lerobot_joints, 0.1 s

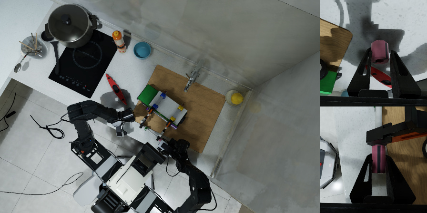R joints 45 101 -49 -18 14 -58, 264 -3 56, 5 73 -68, 99 6 14, 18. L joints -32 77 -30 12 28 111, 212 282 43, 17 15 -97, -68 74 0, 24. Camera 237 8 1458, 12 10 -99, 65 -76 1
{"right_j1.pos": 44.7, "right_j2.pos": 101.3, "right_j3.pos": -49.1, "right_j4.pos": -17.7, "right_j5.pos": 14.2, "right_j6.pos": -58.2, "right_grip.pos": 19, "left_j1.pos": -31.8, "left_j2.pos": 76.8, "left_j3.pos": -30.2, "left_j4.pos": 12.1, "left_j5.pos": 27.9, "left_j6.pos": 111.1, "left_grip.pos": 25}

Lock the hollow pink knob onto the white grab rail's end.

{"right_j1.pos": 46.2, "right_j2.pos": 100.8, "right_j3.pos": -43.4, "right_j4.pos": -27.3, "right_j5.pos": 10.6, "right_j6.pos": -61.3, "right_grip.pos": 0, "left_j1.pos": -25.7, "left_j2.pos": 75.6, "left_j3.pos": -35.2, "left_j4.pos": 17.1, "left_j5.pos": 18.1, "left_j6.pos": 110.2, "left_grip.pos": 0}
